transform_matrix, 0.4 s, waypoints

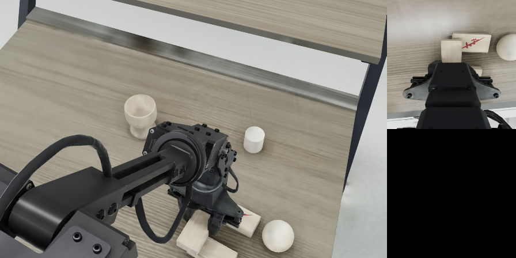R 240 -29 39, -3 0 -100, -11 -99 1, 29. Camera -20 -124 593, 56 23 -80, 38 -92 0
matrix: 0.994 -0.107 -0.027 0.240 -0.108 -0.994 -0.003 -0.029 -0.027 0.006 -1.000 0.039; gripper: 0.029

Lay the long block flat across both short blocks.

matrix: 0.991 -0.131 -0.023 0.237 -0.131 -0.991 0.003 -0.053 -0.024 0.001 -1.000 0.038; gripper: 0.000
